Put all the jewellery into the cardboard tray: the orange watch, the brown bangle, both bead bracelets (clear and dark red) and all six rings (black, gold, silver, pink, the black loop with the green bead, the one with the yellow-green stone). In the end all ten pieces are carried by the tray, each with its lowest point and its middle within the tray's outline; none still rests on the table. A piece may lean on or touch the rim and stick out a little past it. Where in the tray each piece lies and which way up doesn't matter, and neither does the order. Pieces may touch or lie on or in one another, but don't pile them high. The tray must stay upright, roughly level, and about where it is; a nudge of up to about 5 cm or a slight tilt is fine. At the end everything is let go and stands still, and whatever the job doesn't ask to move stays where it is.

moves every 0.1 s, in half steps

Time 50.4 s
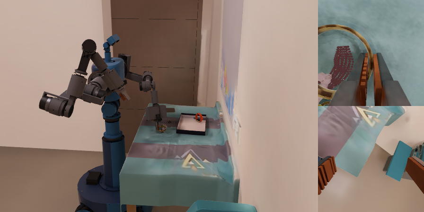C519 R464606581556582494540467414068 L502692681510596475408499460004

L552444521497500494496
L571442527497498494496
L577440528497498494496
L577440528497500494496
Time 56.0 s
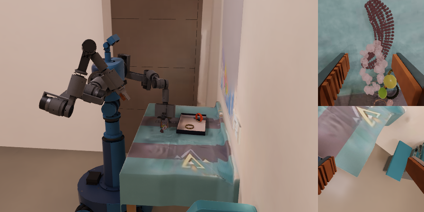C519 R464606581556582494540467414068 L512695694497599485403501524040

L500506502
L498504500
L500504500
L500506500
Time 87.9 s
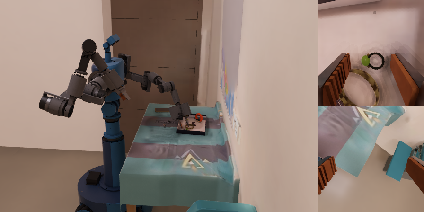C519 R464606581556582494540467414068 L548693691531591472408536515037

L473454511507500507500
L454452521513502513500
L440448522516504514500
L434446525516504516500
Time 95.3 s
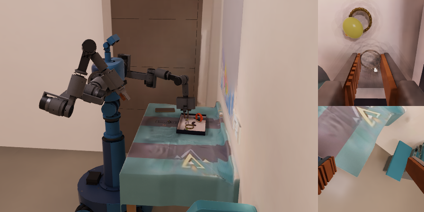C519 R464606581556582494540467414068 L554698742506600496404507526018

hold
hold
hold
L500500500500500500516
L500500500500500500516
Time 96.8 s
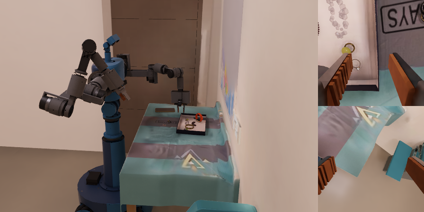C519 R464606581556582494540467414068 L542681732505600497403505525034

L457462470
L489490493
hold
hold
L487514489
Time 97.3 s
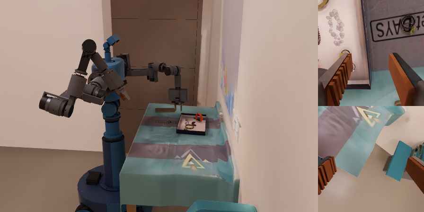C519 R464606581556582494540467414068 L538678730504600498404505526034

L452546465504500502500
L411576437505500506500
L383586419503502506500
L386574423
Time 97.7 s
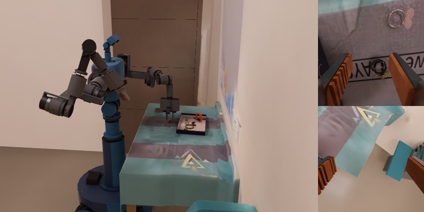C519 R464606581556582494540467414068 L520693717502600501403501525034

L418544448498504502500
L466516479
L496504496
hold
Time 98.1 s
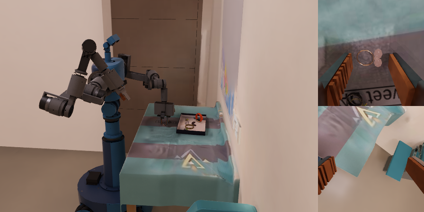C519 R464606581556582494540467414068 L512697712501600500404501526034

hold
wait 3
L500504500
L502504500502500502500
L502504500
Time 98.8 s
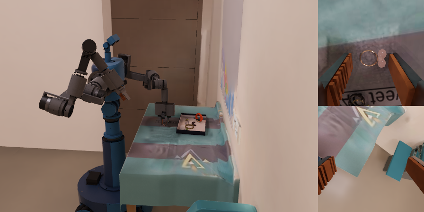C519 R464606581556582494540467414068 L513698712501600500404501526034

L500504498
L500506500
L498506500
hold
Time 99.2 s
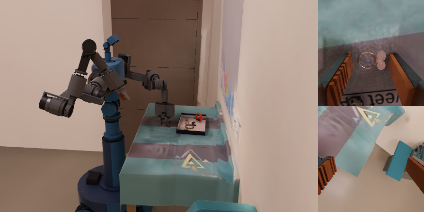C519 R464606581556582494540467414068 L513699712500600501404500526034

hold
L500502500
hold
L500502500
hold
L500504500
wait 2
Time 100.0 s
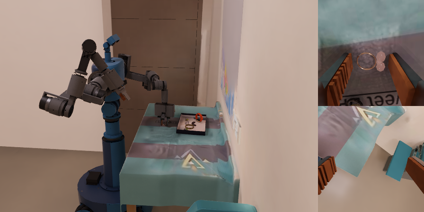C519 R464606581556582494540467414068 L513699712500600501404500526034

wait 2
L500498500
L500496500
hold
L498500500500500500495
L500500500500500500495
L500500500500500500493
L500500500500500500493
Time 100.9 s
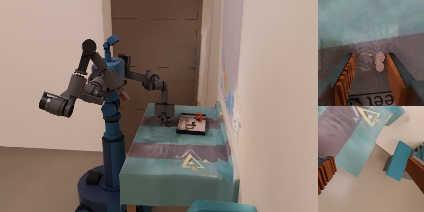C519 R464606581556582494540467414068 L512699712500600501404500526026

L500500500500500500493
L500500500500500500493
L500500500500500500493
L500500500500500500495
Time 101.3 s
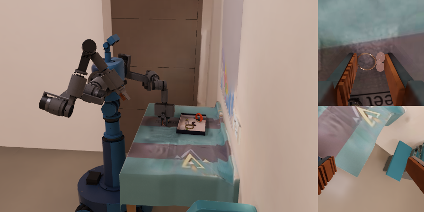C519 R464606581556582494540467414068 L512699712500600501404500526025

L500500500500500500507
L500480500
L502460500
L522448484491500493500
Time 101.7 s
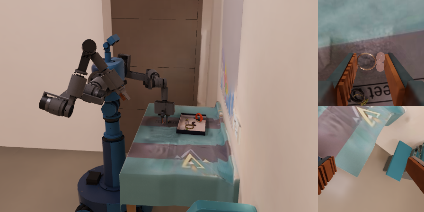C519 R464606581556582494540467414068 L513694711501600499404501527025

L541444468484500486500
L556444460480500482500
L562444453478500480500
L564444453480500480500
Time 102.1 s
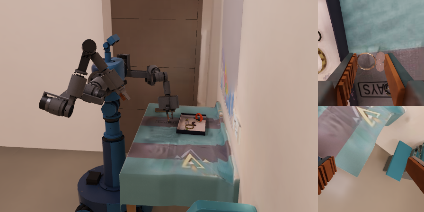C519 R464606581556582494540467414068 L525682702514598485405517525025

L562444453480500480500
L535466472487498487500
L509490493
hold
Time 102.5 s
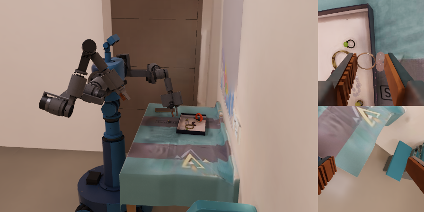C519 R464606581556582494540467414068 L531676698522595478406527523025

hold
hold
L513510487496500498500
L542536459487500493500
L572562436480500486500
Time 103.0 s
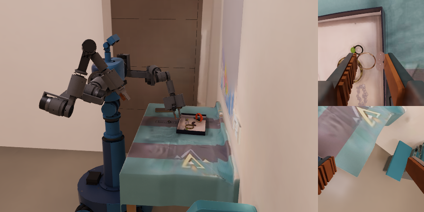C519 R464606581556582494540467414068 L538681692525593472408532521025

L580578438478500480500
L566576453484500482500
L540554474491500487500
L511522487495500494500
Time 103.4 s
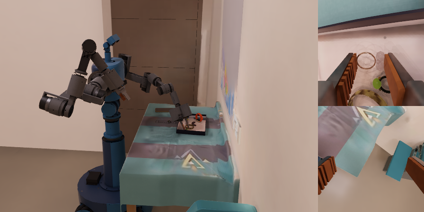C519 R464606581556582494540467414068 L550694684535586463412544517025

L500504498
hold
hold
hold
hold
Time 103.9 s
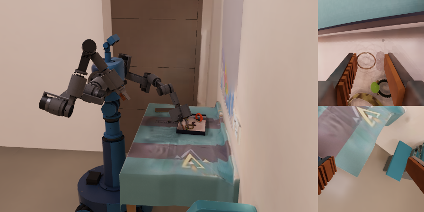C519 R464606581556582494540467414068 L549694684535586462412544517025

L500500500500500500517
L500500500500500500517
L500500500500500500505
hold
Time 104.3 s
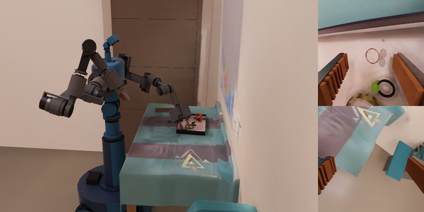C519 R464606581556582494540467414068 L549694684535586462412544517042

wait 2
L498478504
L497456506502502500500
L483448534508514501500
L465444554512524503500
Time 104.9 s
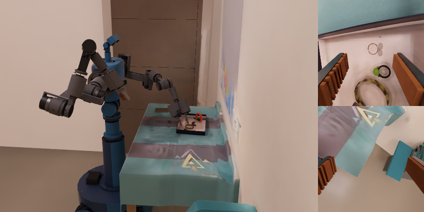C519 R464606581556582494540467414068 L546685688532587463413543526042

L463442570514526503500
L459440573514528503500
L478466542508516501500
L497490512
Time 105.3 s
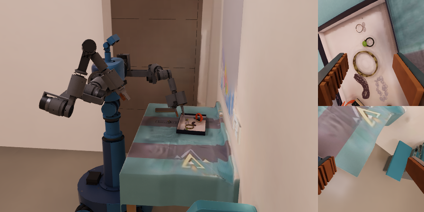C519 R464606581556582494540467414068 L540676699526590466418539541042

hold
hold
L498504502502502500500
L493510511506510499500
L488520521512518499500
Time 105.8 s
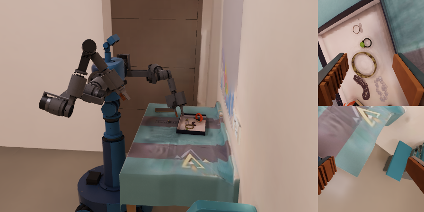C519 R464606581556582494540467414068 L539677700525591467420538547042

L481528530518526500500
L476534539522532500500
L472538545524536502500
L469540549524542504500
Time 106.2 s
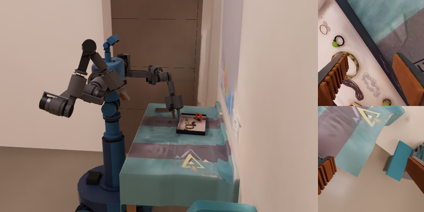C519 R464606581556582494540467414068 L534685709517596478436528572042

L465538552525544506500
L463536554525546506500
L465534552523544508500
L467530548519542508500
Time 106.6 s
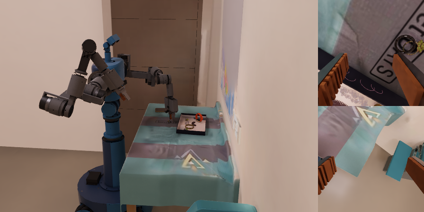C519 R464606581556582494540467414068 L526692720507599491464511593042

L470524543515538509500
L476518537513532509500
L481512528511522507500
L488508515506512503500
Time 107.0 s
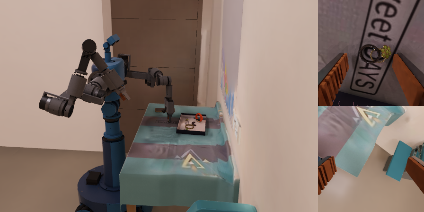C519 R464606581556582494540467414068 L522696726501600499482502598042

L494504505
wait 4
L500502502
hold
L502504502
L502504502500502502500
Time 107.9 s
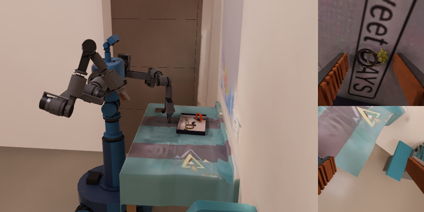C519 R464606581556582494540467414068 L521697727500600500485500599042

L500504502
L500504502
L500506500
L500506500
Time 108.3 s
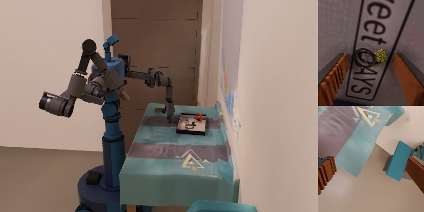C519 R464606581556582494540467414068 L521698728500600500485500599042

L500504500
L500504502
L500506502
L500506500
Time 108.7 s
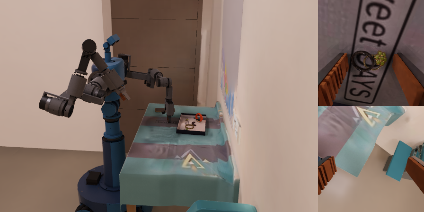C519 R464606581556582494540467414068 L521699728500600500485500599042

hold
L500502500
L502502502
L500504500
hold
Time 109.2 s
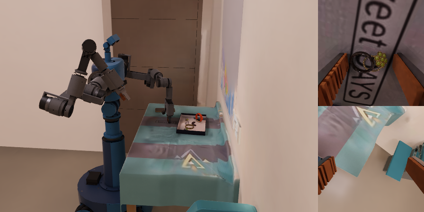C519 R464606581556582494540467414068 L521699728500600500485500599042

L500502500
L502502502
L500504500
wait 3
L500498500
L500496500
hold
L500500500500500500495
L500500502500500500495
L500500502500500500493
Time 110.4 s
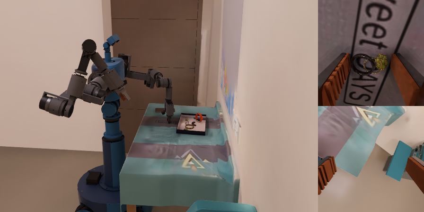C519 R464606581556582494540467414068 L521699728499600500486500599036

L500500500500500500493
L500500500500500500493
L500500500500500500493
L500500500500500500493
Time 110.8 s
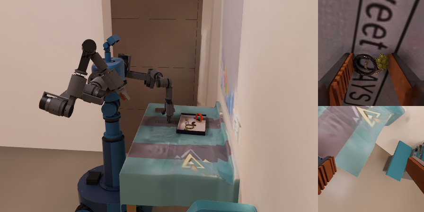C519 R464606581556582494540467414068 L521699728499600500486500599031

L500500500500500500495
L500500500500500500495
L500480500500500500507
L502458498
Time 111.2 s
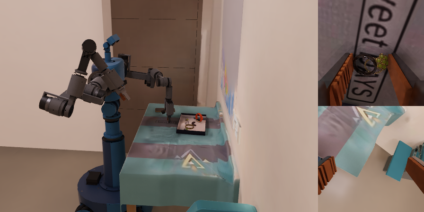C519 R464606581556582494540467414068 L521697727500600500486500599031

L524446483497508494500
L547444469493516489500
L558442460493518487500
L566442457493518487500
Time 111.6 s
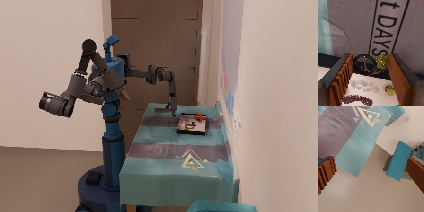C519 R464606581556582494540467414068 L531685722507600496497505600031

L566442453491518487500
L564442453491518487500
L535466472495510492500
L507490491
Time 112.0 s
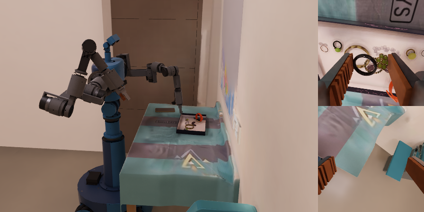C519 R464606581556582494540467414068 L541675714514599489507510599031

hold
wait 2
L507526493500502500500
L522582484498506498500
L526624481496506496500
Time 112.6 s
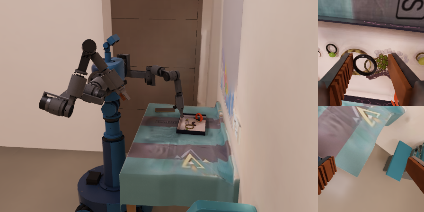C519 R464606581556582494540467414068 L544687713514598488510510599031

L515604488498504496500
L502548496
L500510498
hold
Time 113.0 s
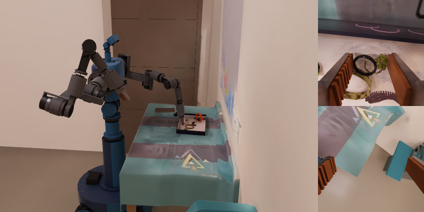C519 R464606581556582494540467414068 L546697712515598488511511599031

hold
hold
hold
L500500500500500500514
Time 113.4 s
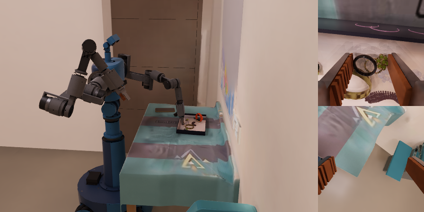C519 R464606581556582494540467414068 L546697712515598488511511599036

L500500500500500500510
hold
hold
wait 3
L500478500
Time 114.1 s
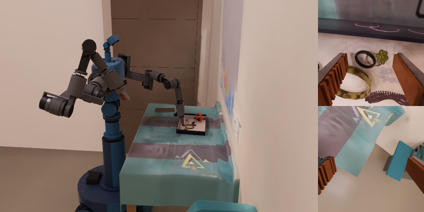C519 R464606581556582494540467414068 L545696712515598487511511599042

L498456500
L498432504
L499418508
L489414527
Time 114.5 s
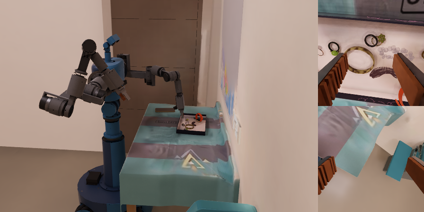C519 R464606581556582494540467414068 L544681713515598487512511599042

L479416546
L481426554
L481436548
L491464527
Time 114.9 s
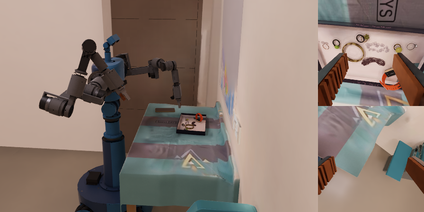C519 R464606581556582494540467414068 L540667722515598487512511599042

L499490510
hold
hold
hold
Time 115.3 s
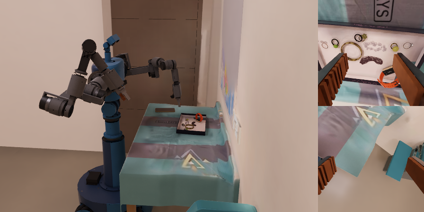C519 R464606581556582494540467414068 L540666723515598488512511599042

hold
hold
hold
hold
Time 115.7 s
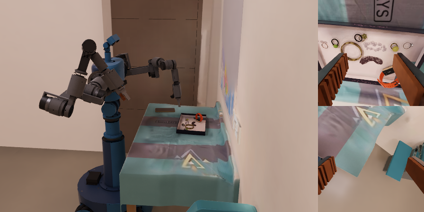C519 R464606581556582494540467414068 L540666723515598488512511599042

hold
hold
hold
hold
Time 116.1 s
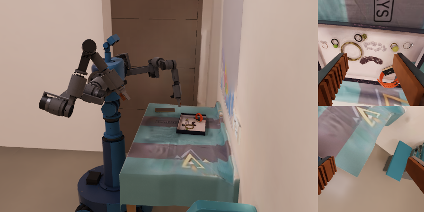C519 R464606581556582494540467414068 L540666723515598488512511599042

hold
hold
hold
hold
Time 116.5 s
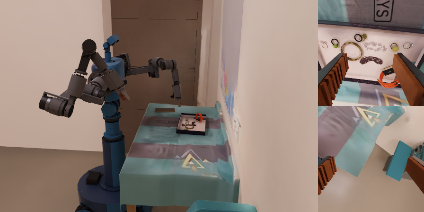C519 R464606581556582494540467414068 L540666723515598488512511599042

done
